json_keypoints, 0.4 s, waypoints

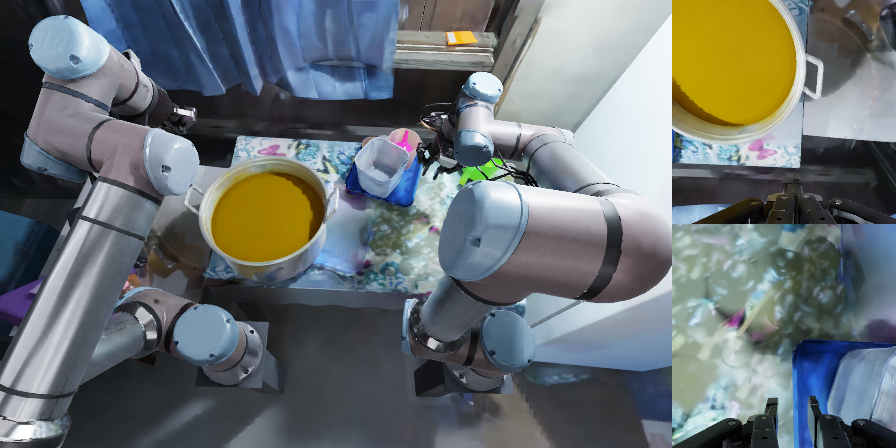R 476 -217 149, 5 15 -99, 31 94 16, 27. L 373 365 427, 46 0 -89, 1 100 0, 1. Camera -163 18 969, 50 3 -87, 2 -100 -2
{"right": {"points": [470.1, -235.1, 267.7, 469.1, -239.1, 145.5, 483.3, -195.4, 152.9]}, "left": {"points": [318.3, 364.8, 533.7, 373.3, 374.9, 427.0, 373.0, 354.3, 427.0]}}

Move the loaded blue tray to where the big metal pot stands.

{"right": {"points": [481.3, -214.2, 139.6, 480.3, -218.0, 17.5, 494.0, -174.5, 24.7]}, "left": {"points": [318.2, 364.8, 533.8, 373.2, 374.9, 427.1, 373.0, 354.4, 427.1]}}
